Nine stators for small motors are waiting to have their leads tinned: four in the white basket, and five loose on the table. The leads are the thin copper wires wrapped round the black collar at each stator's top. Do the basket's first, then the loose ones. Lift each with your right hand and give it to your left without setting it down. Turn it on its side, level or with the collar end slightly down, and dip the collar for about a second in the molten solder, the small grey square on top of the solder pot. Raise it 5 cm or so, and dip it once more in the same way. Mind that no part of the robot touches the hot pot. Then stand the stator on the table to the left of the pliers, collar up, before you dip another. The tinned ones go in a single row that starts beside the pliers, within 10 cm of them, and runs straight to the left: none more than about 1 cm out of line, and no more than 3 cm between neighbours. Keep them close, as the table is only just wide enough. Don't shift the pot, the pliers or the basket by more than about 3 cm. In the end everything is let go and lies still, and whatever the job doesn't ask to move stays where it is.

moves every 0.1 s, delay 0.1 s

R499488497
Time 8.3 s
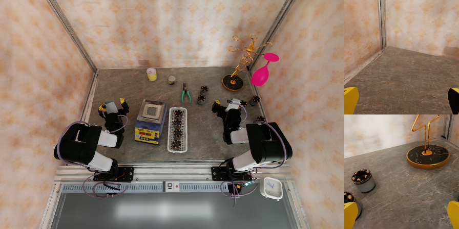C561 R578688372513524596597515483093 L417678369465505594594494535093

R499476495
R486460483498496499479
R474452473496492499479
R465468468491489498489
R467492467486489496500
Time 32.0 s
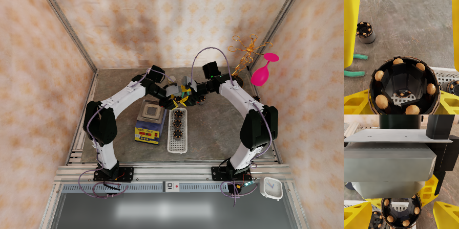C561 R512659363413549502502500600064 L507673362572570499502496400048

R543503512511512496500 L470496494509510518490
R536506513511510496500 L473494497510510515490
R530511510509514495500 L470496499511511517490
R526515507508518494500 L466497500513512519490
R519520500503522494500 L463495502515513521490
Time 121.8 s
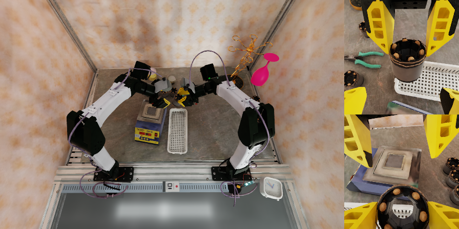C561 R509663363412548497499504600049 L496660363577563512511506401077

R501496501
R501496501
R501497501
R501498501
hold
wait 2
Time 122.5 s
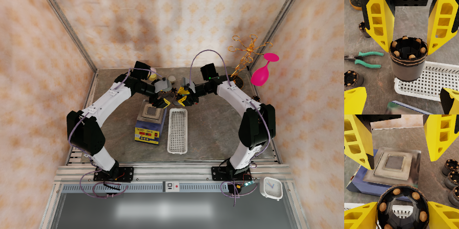C561 R509661363412547498499503600049 L496660363577563512511506401077

hold
L506505500499502500500
L511511500498503501500
L518517500496505502500
L522523503495506502500
L524525507494505502500
L523524507495505502500
L521516506496504501500
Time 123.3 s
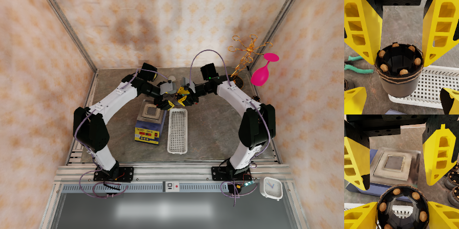C561 R509661363412547498499502600049 L503665362576565505505503400077

L519511506497503500500
L513508506497502500500
L508508506
L505509506
L504509505497500501500
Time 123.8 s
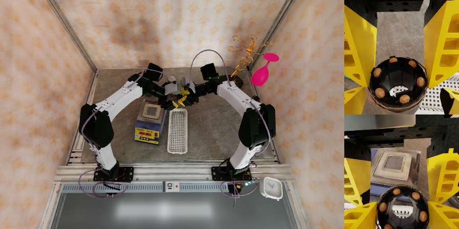C561 R509661363412547498499502600049 L507666362576565503501502400077

L504510504497500501500
L503509503497500501500
L502505501
L502501500
L501498500500500499460
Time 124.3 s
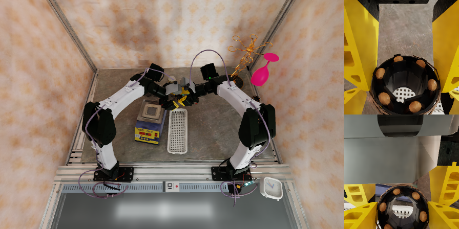C561 R509661363412547498499502600049 L508669363575566501502500400077

L501499499500500499460
L501499499500500499460
L501499500500500499460
L501499500500500499460
L500499500500500499460
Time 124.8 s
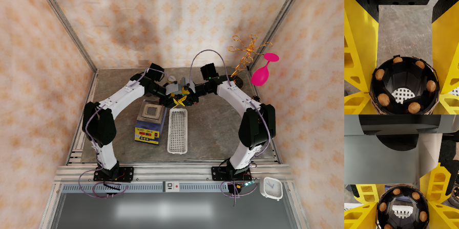C561 R509661363412547498499502600049 L508669363575566501502499400048

hold
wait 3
R500501500500500499516
R500501499500500499516
R500501500500500499515
hold
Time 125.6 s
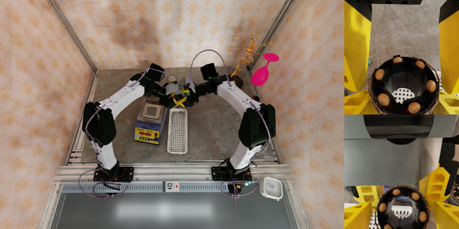C561 R509661363412547499499502600063 L508669363575566501502499400049

R501502500
L501498501
L501498501
R507501500501501499500 L498502498500501502490
R514500500502503499500 L494506495498500505490
R526499500503506499500 L483510491498501512490
R538499501505508499500 L473514488498503518490
R544502506507511498500 L469509492504506521490
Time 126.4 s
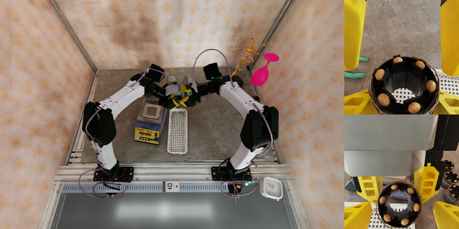C561 R513659363412547503503499600064 L507670361573568498502496400049

R545505510509512496500 L470499499509508520490
R537508511509511496500 L475494504512509517490
R533513520508514494514 L473493506513510518490
R532517528508518492514 L470496506514510520490
R525517525506516493507 L473498505511508518490
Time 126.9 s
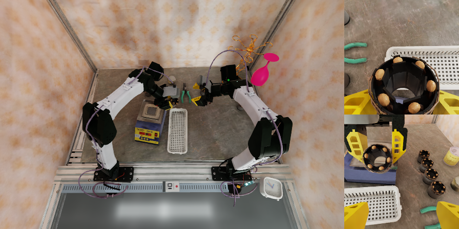C561 R528658366414547521518490598074 L500669360560580500492506400049

R522519527502518493500 L472499504511509519490
R520521529499520494500 L470498504512510521490
R519526531496523494500 L466498503513511525490
R520530531494525494500 L464499502514511527490
R520533532492525495500 L462501501514511530490
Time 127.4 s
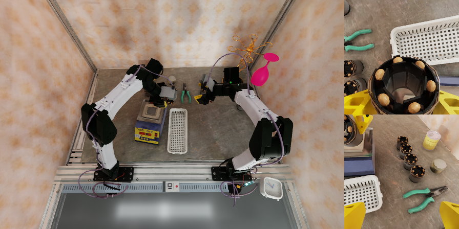C561 R534663374423552538536487592077 L493668362546589506479518404049

R521536532492525495500 L462501499514511531490
R522540533491524495500 L464497499515512531490
R523546533490524495500 L464494500516512531490
R525548533489524495500 L463491500516512531490
R527547533490525495500 L461490500517512531490
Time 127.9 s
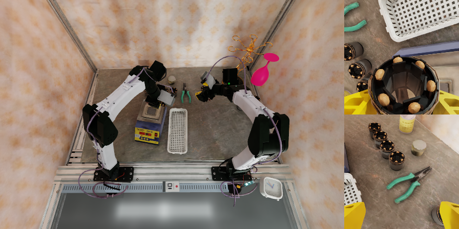C561 R540670384437558551558491581077 L485671363521597516460523411049

R527545532490524495500 L461489498517511532490
R528543532491523496500 L461488496517511532490
R528540532492522496500 L463485498518511531490
R526534532494521496500 L465483499517510529490
R522525529496517497500 L468481502516508524490
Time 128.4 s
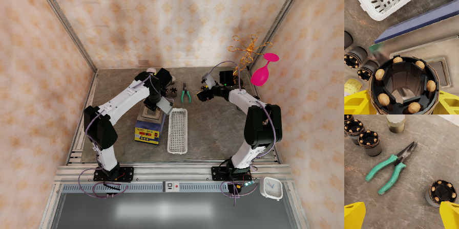C561 R546684391451568555574499567077 L479674361496596526441519421049

R520520527498515497500 L471480505516506522490
R519518524499513497500 L473480506516506520490
R518519522499512497500 L475479506515505519490
R516519520498511497500 L477479506514505517490
R515518519499510497500 L478478506514504516490
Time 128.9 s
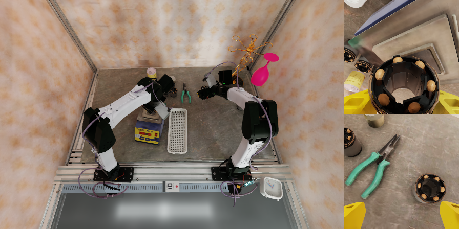C561 R550688396459571558582501557077 L475675360483592535432515428049

R514516517499509497500 L479478505513503514490
R513517516499508497500 L479477504512503514490
R513517517499508497500 L479477504512503515490
R513518517499508498500 L478478504513503516490
R512517515499507498500 L479478504512503514490
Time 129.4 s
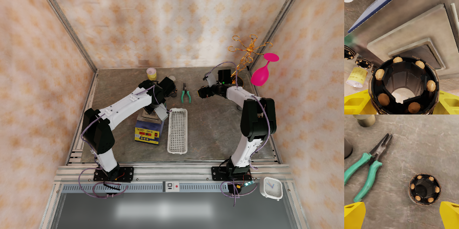C561 R551690399462572558585502553077 L474675360478589540428513432049

R511515513499506498500 L480478504511502512490
R510513512500505497500 L481476505510501510490
R510512511500505497500 L482476505510500510490
R510513510500505497500 L482476504510500510490
R510514510500505497500 L482476504510500509490
